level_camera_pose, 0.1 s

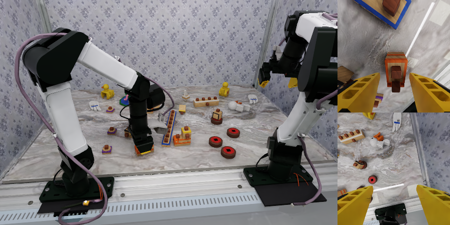R 401 293 716, 5 93 37, 99 0 -14, 87. L -100 481 592, 0 100 0, 41 0 -91, 58. Camera 510, 0 50 87, 100 0 0
R600573429505593537599500486087 L475620398500600500541500409058

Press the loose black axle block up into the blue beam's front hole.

R600573429505593537599500486088 L477607401499600499548500412058
